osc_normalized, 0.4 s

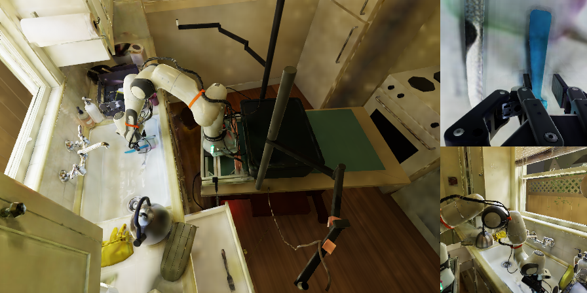R 562 -152 16, -2 1 -100, -37 93 2, 30. Camera -10 757 1273, -3 -58 -81, -100 4 0

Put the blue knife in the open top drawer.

[0.001, 0.000, -0.009, 0.000, 0.000, 0.000, 0.31]
